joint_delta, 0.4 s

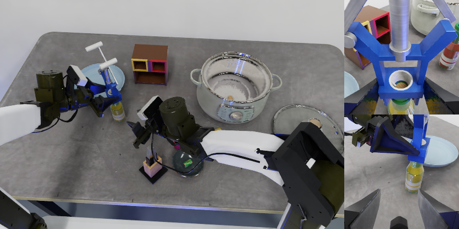R joints 47 101 56 22 -10 -4, 325 89 140, 47 78 -41, 86 -51 -1, 44. L joints -1 94 49 12 44 26, 415 175 138, 58 -71 -40, -78 -63 0, 46. Camera -78 -30 726, 58 2 -81, 5 -100 1

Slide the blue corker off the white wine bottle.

R479580566558471489522 L500500500500500500454
